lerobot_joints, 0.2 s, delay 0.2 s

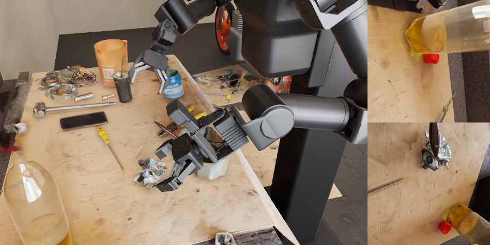R joints 16 -54 22 -137 10 29 34, 332 -122 188, 44 60 -67, 88 -16 44, 88. L joints 33 10 2 -136 5 45 -5, 370 233 154, 83 -12 -55, -16 -99 -2, 107. Camera 440 823 701, -20 -80 -56, -97 25 -1
{"right_j1.pos": 15.8, "right_j2.pos": -54.2, "right_j3.pos": 21.9, "right_j4.pos": -136.9, "right_j5.pos": 10.0, "right_j6.pos": 29.1, "right_j7.pos": 33.8, "right_grip.pos": 83, "left_j1.pos": 33.2, "left_j2.pos": 9.8, "left_j3.pos": 1.9, "left_j4.pos": -136.4, "left_j5.pos": 4.7, "left_j6.pos": 44.7, "left_j7.pos": -4.8, "left_grip.pos": 100}

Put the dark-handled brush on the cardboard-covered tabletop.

{"right_j1.pos": 2.3, "right_j2.pos": -56.0, "right_j3.pos": 31.9, "right_j4.pos": -134.8, "right_j5.pos": 17.9, "right_j6.pos": 22.5, "right_j7.pos": 46.2, "right_grip.pos": 80, "left_j1.pos": 33.2, "left_j2.pos": 9.8, "left_j3.pos": 1.9, "left_j4.pos": -136.4, "left_j5.pos": 4.7, "left_j6.pos": 44.7, "left_j7.pos": -4.8, "left_grip.pos": 100}
